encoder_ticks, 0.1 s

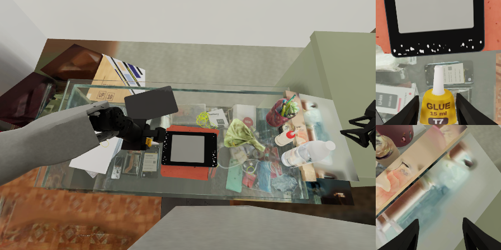R joints 43 -49 -32 114 -11 -32 53, 374 -488 113, 45 33 -83, 68 -73 7, 48. L joints 40 72 -76 -125 5 37 50, 339 201 64, -3 -29 -96, -99 13 -1, 40. Torso joints -52. Base. Head 0 69. Camera 161 59 701, 36 0 -93, -1 -100 0
2540,1491,1681,3346,1928,1678,2657,48,2499,2862,1182,629,2109,2467,2614,40,-52,0,0,2048,2048,2836

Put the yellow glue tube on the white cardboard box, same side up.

2540,1491,1681,3346,1928,1678,2657,49,2480,2894,1184,609,2132,2467,2561,38,-52,0,0,2046,2048,2837
